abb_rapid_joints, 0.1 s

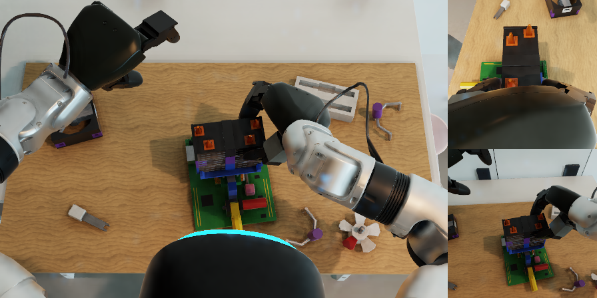R joints -61 -37 62 -11 39 63 -21, 321 -1 133, -13 65 -75, 98 20 0, 47, tips -31 55 137, -32 110 128, -56 40 57. L joints -69 72 -84 8 4 -10 32, 380 127 225, 41 -40 -82, 55 -61 57, 60, tips 8 48 133, 8 118 137, 43 42 57. Camera 0 0 859, 38 4 -92, 9 -100 -1
T_ROB_R: MoveAbsJ [-60.5,-37.3,61.7,-11.0,38.7,63.4,-20.6], vmax, fine, tool0;
T_ROB_R: g_MoveTo 47.0;
T_ROB_R: Set_thumb [-31.4,54.8,136.7];
T_ROB_R: Set_index [-32.2,109.8,128.2];
T_ROB_R: Set_middle [-56.3,40.4,56.9];
T_ROB_L: MoveAbsJ [-69.5,71.9,-83.7,7.8,3.5,-10.4,31.6], vmax, fine, tool0;
T_ROB_L: g_MoveTo 59.9;
T_ROB_L: Set_thumb [7.6,48.2,133.5];
T_ROB_L: Set_index [7.8,118.1,136.8];
T_ROB_L: Set_middle [43.5,42.1,57.1];

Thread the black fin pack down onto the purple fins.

T_ROB_R: MoveAbsJ [-60.5,-37.7,61.6,-11.3,38.8,63.3,-20.5], vmax, fine, tool0;
T_ROB_R: g_MoveTo 61.3;
T_ROB_R: Set_thumb [-31.6,51.4,136.9];
T_ROB_R: Set_index [-32.7,111.4,128.3];
T_ROB_R: Set_middle [-56.3,40.4,56.8];
T_ROB_L: g_MoveTo 65.6;
T_ROB_L: Set_index [7.8,118.0,136.8];
